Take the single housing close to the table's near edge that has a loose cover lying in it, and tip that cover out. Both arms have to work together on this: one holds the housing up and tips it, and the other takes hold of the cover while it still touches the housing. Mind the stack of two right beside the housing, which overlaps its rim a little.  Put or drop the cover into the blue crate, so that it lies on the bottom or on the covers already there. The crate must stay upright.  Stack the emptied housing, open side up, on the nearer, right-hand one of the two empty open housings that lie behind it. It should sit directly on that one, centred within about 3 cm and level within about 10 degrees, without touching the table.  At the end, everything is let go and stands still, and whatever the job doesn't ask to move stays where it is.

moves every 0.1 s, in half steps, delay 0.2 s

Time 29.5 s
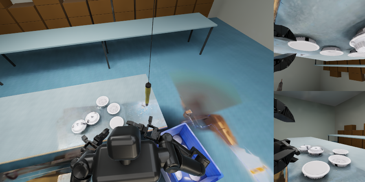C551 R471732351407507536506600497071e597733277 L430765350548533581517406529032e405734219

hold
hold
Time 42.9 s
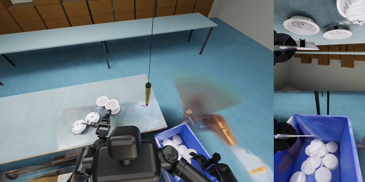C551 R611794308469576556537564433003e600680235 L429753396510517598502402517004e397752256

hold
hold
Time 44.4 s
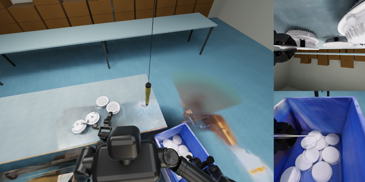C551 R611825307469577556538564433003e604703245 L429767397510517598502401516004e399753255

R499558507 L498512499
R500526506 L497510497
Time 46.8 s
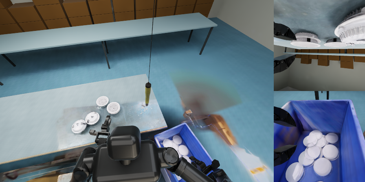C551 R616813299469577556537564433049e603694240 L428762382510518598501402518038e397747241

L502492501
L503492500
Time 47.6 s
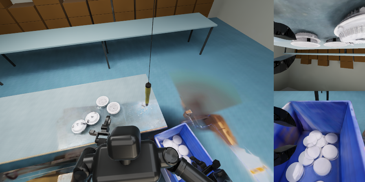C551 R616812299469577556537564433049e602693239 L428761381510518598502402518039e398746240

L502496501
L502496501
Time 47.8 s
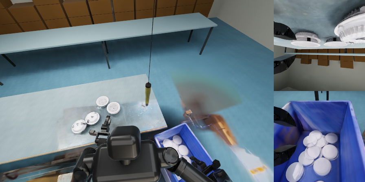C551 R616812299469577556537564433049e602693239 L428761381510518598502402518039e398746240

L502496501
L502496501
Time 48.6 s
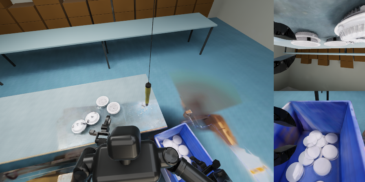C551 R616812299469577556537564433049e602693239 L428761382510517598502402517039e398747240

hold
hold
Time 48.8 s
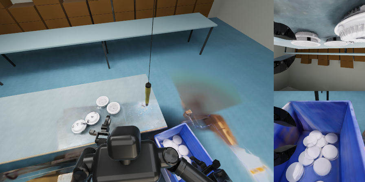C551 R616812299469577556537564433049e602693239 L428761382510517598502402517039e398747240

done
